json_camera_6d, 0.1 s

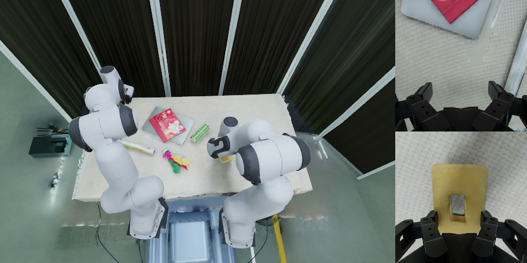R 150 116 1277, -2 50 87, -91 35 -22, 56. L -448 -140 1305, -1 50 87, -7 86 -50, 85. Camera 1230, 2 -50 -87
{"right": {"position": [0.150, 0.116, 1.277], "rotation": [0.411, 0.794, -0.448, -0.912, 0.347, -0.221], "gripper": 0.056}, "left": {"position": [-0.448, -0.140, 1.305], "rotation": [0.998, 0.067, -0.021, -0.068, 0.863, -0.501], "gripper": 0.085}}

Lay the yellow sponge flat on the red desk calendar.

{"right": {"position": [0.149, 0.115, 1.276], "rotation": [0.410, 0.793, -0.449, -0.912, 0.346, -0.222], "gripper": 0.016}, "left": {"position": [-0.448, -0.140, 1.305], "rotation": [0.998, 0.068, -0.020, -0.069, 0.863, -0.501], "gripper": 0.085}}
